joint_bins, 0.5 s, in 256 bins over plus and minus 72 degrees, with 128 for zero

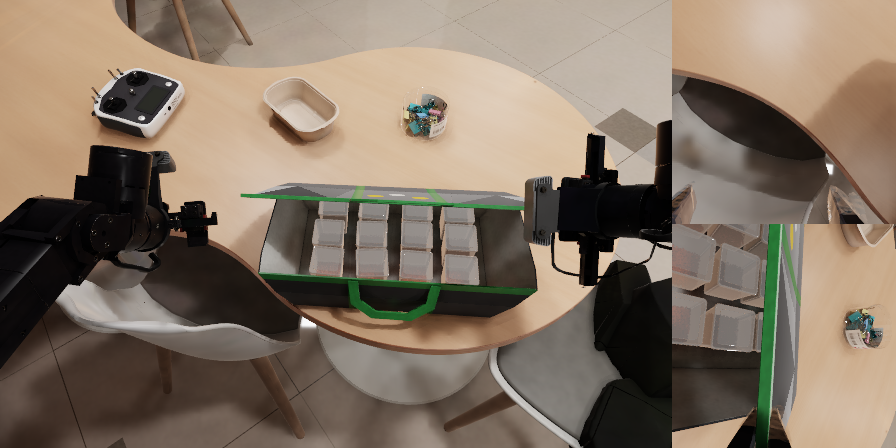R joints -3 75 73 -47 -31 -90, 354 -239 226, 55 47 -69, 80 -6 60, 5. L joints -10 79 67 -41 -8 -11, 372 272 164, 57 5 -82, 10 -100 0, 65. Camera 0 -1 704, 57 4 -82, 2 -100 -4

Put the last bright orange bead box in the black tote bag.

129 117 92 144 128 128 0 128 128 128 128 128 128 193
